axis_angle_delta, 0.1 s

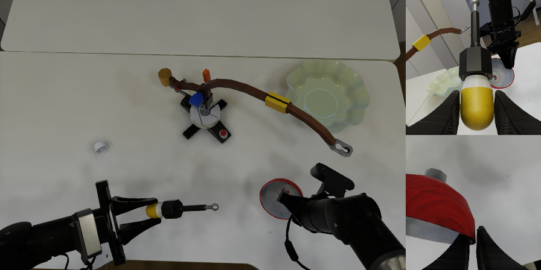R 247 -209 118, 17 12 -98, -39 -90 -17, 4. L 203 82 250, 36 -93 -11, -86 -29 -42, 28. Camera 106 -16 863, 38 3 -93, 9 -100 0

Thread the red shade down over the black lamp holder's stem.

right position: 2.1 2.4 3.6; rotation: 0.36 -0.87 0.32 12.5; gripper: 0.0
left position: 0.5 -0.6 2.5; rotation: -0.77 0.56 0.31 12.3; gripper: 1.6
